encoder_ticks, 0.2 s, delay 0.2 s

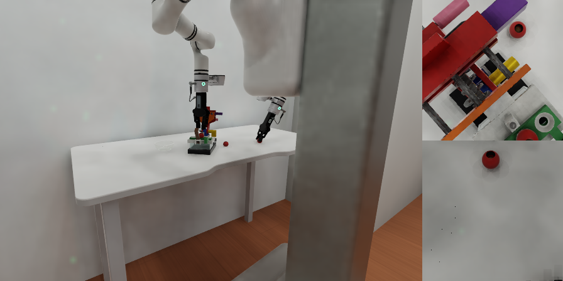R joints 24 69 -156 -83 92 21 -44, 274 -245 23, 21 35 -91, 86 -51 0, 25. L joints -75 -97 -34 -71 -77 75 199, 315 76 113, -1 2 -100, -100 -5 1, 30. Camera -428 576 273, 78 -58 -24, -60 -80 0
2324,2828,275,1100,3098,2288,1547,25,1196,948,1661,1239,1170,2904,4312,30

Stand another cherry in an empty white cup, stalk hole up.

2330,2808,273,1073,3075,2290,1585,23,1195,973,1652,1211,1159,2918,4307,30
